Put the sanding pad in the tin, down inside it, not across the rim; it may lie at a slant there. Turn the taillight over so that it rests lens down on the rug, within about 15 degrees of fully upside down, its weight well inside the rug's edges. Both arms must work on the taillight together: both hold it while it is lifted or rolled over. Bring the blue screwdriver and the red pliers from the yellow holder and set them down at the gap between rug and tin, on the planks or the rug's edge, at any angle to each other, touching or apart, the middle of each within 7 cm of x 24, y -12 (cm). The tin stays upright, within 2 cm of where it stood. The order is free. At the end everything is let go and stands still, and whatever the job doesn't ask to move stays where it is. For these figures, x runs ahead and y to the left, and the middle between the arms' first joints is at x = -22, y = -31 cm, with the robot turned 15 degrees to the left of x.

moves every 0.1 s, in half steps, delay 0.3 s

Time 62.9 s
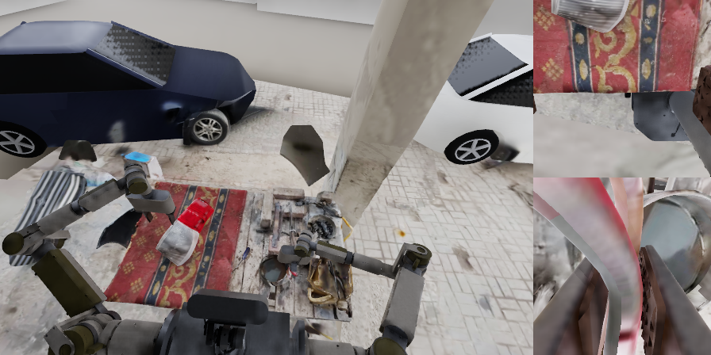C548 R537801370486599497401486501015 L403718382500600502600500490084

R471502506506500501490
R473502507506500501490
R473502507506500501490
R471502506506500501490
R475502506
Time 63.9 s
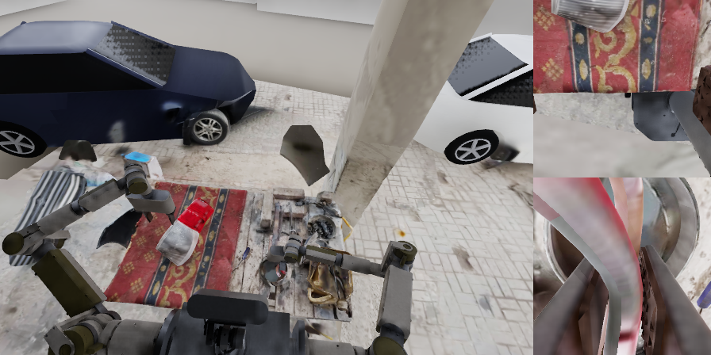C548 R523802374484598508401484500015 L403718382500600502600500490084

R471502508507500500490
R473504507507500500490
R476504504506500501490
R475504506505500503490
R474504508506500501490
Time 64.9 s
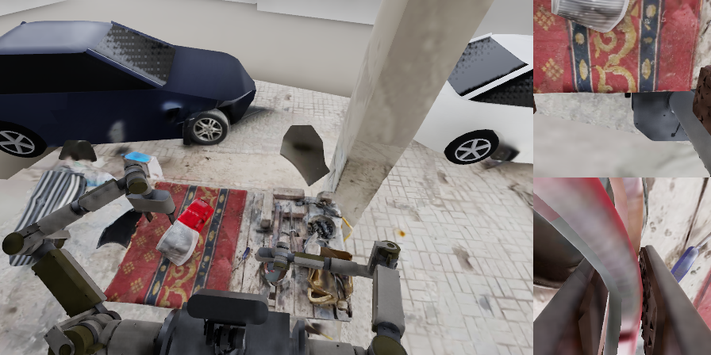C548 R509804378482596520402482498015 L403718382500600502600500490084

R477504507506500501490
R477506507506500501490
R475508511508500502490
R473510509508500502490
R475510511507502500490
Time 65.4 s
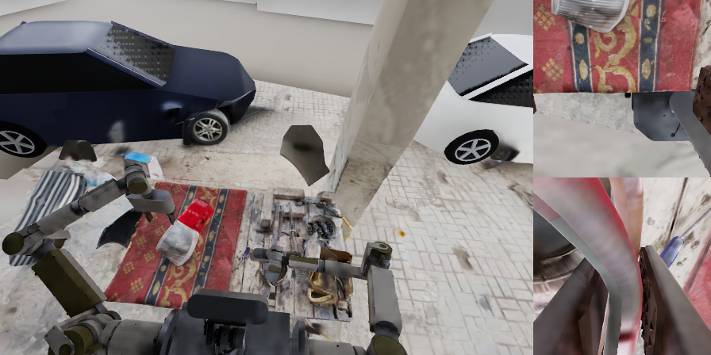C548 R503805381481594527402481497015 L403718382500600502600500490084

R475510511507502500490
R473510509508500502490
R474510508508500502490
R480508506506500501490
R481512507504500500490
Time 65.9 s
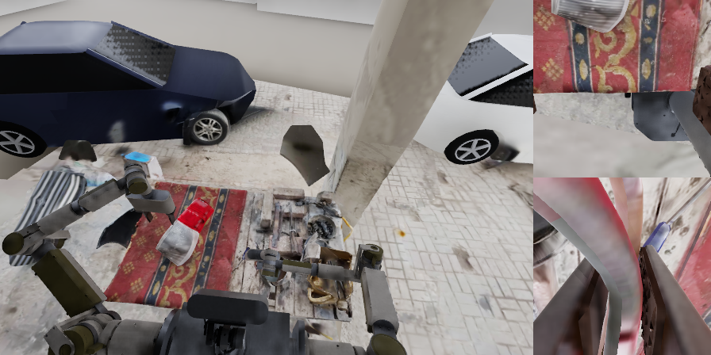C548 R497807385480592534402480497015 L403718382500600502600500490084

R480518509504500500490
R479520508503500502490
R480520509503500502490
R482520510504500500490
R480520509506500501490
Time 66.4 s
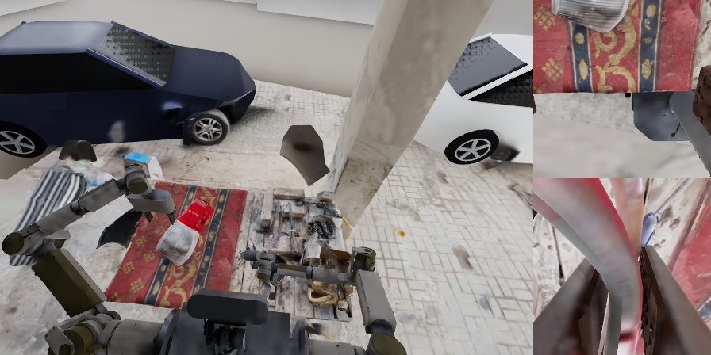C548 R491811387479590539402479496015 L403718382500600502600500490084

R480520509
R484516507502500501490
R490518505
R493524503
R495528501
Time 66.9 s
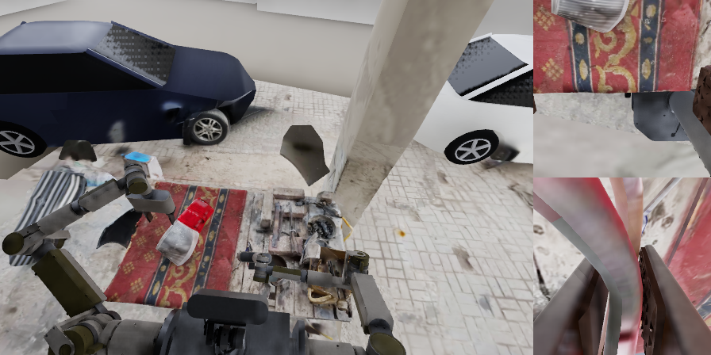C548 R487816390478588542403478495015 L403718382500600502600500490084

R495526501
R495522501
R495520501
R496518502
R497518501
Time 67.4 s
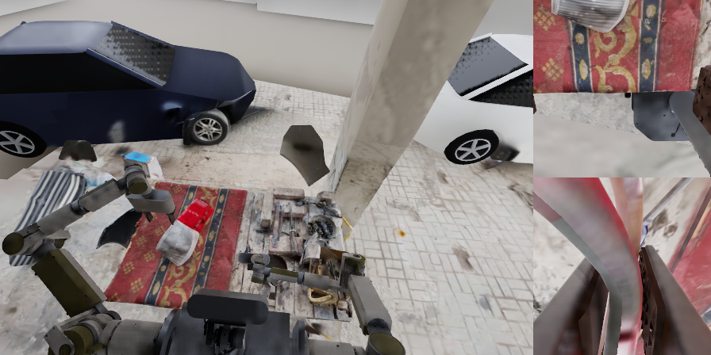C548 R485822391478588543403478495015 L403718382500600502600500490084

R497516501
R497514501
R497510501
R497510501
R497510501
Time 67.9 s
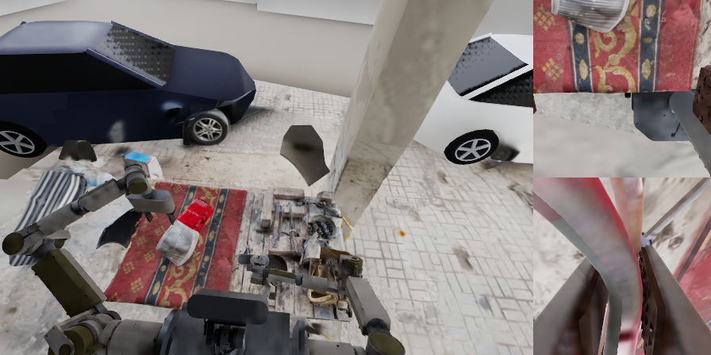C548 R484827392478588543403478495015 L403718382500600502600500490084

R500508500
R500508500
R500508500
R499506497
R498506499
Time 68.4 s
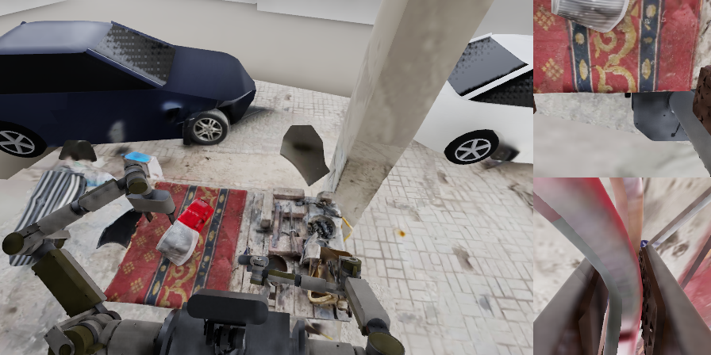C548 R484829392478588543403478495015 L403718382500600502600500490084

R500506500
R500504500
R500504500
R498504499
R500504500
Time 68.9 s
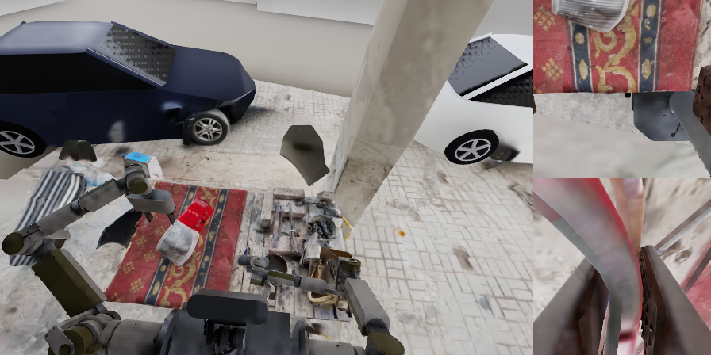C548 R484830392478588543403478495015 L403718382500600502600500490084

R498504499
R498504499
R500506500
R500506500
R498504499
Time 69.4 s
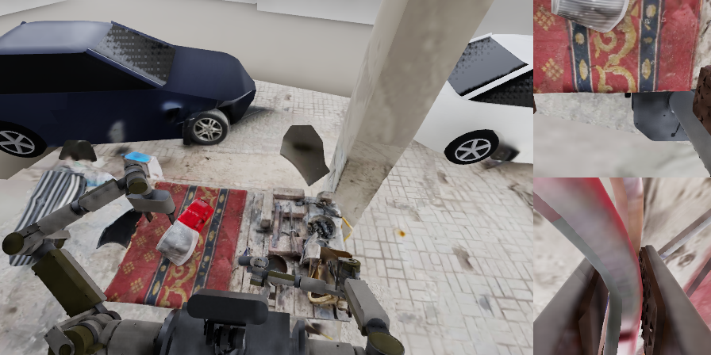C548 R484831392478588543403478495015 L403718382500600502600500490084

R500504500
R501504498
hold
hold
hold
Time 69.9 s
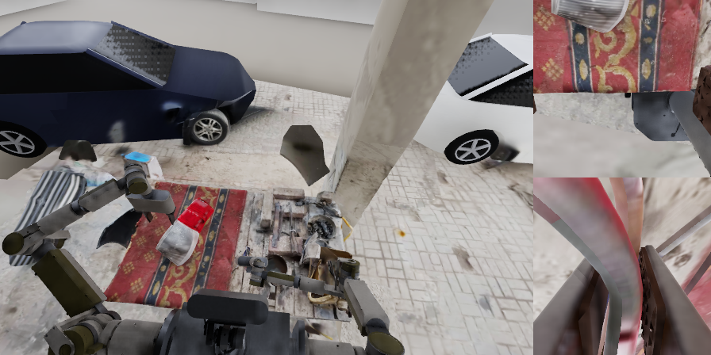C548 R483831392478587544403478494015 L403718382500600502600500490084

R500502500500500500523
R500502500500500500523
R500500500500500500510
R500500500
hold
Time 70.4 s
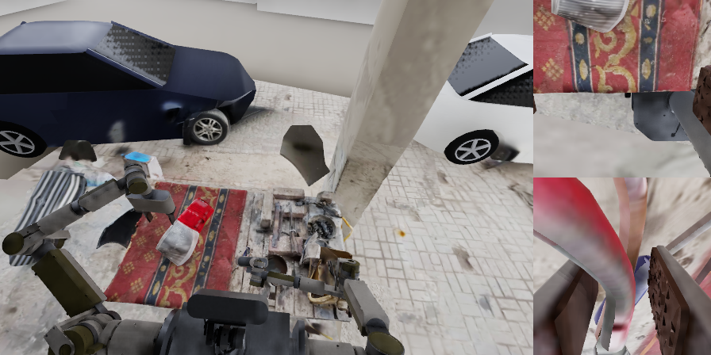C548 R484832392478587543403478494037 L403718382500600502600500490084

hold
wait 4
R504482498
R512440491500502500500
R524396480
R535376470
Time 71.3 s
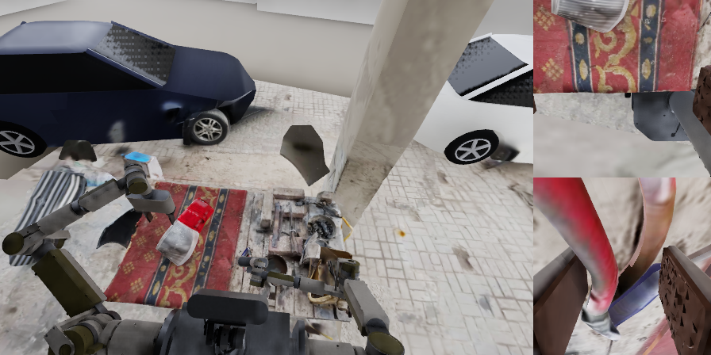C548 R484832392478588543403478494036 L403718382500600502600500490084

R539388467
R529426475
R514468492
R503492499
hold
